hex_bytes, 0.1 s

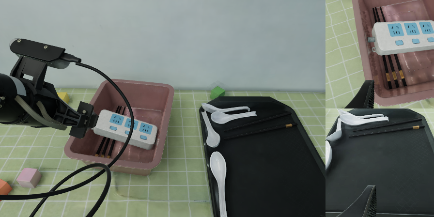R 316 398 146, 0 38 93, 100 -3 1, 100. L -170 296 307, 19 75 63, 93 6 -35, 92. Camera 530, 0 68 73, 100 0 0

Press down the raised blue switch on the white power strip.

8008008008008008000008088028178087EF7FB00C
